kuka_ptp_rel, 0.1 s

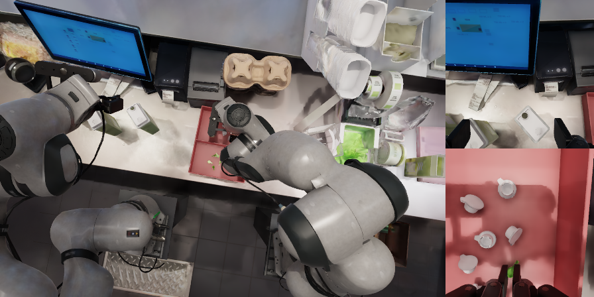R joints 36 21 1 -141 -15 165 -38, 388 -4 19, 9 0 -100, 100 -3 9, 10. L joints 8 -63 3 -162 -1 126 11, 348 366 395, 46 2 -89, 0 -100 -3, 89. Camera 183 15 1104, 11 2 -99, 16 -99 0

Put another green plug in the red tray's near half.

R: PTP_REL {A1 -0.19, A2 -0.69, A3 0.24, A4 -0.23, A5 0.21, A6 -0.47, A7 -0.19}
R: GRIP(0.0)
L: GRIP(89.0)
